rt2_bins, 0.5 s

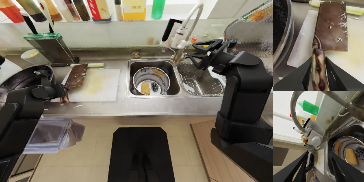R 556 -241 397, 81 57 -14, 9 -35 -93, 61. L 454 455 230, 60 13 -79, 23 -97 1, 36. Base. Camera 219 24 615, 50 1 -86, -1 -100 -1

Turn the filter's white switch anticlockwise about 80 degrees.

0 131 129 131 130 126 127 101 120 114 162 128 124 126 255 128 128 128
